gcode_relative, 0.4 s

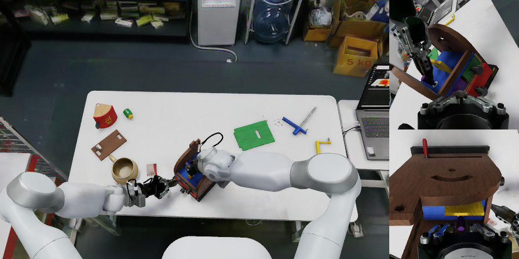R 524 50 112, 33 37 -87, -76 65 -1, 20. L 471 84 71, 42 -76 -49, -79 -3 -61, 0. Camera 48 -13 1338, 46 3 -89, 3 -100 -2

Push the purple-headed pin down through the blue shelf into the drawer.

T1 G91 G1 X-3.7 Y-3.7 Z7.2 A0.0 B0.0 C0.0 S20.1
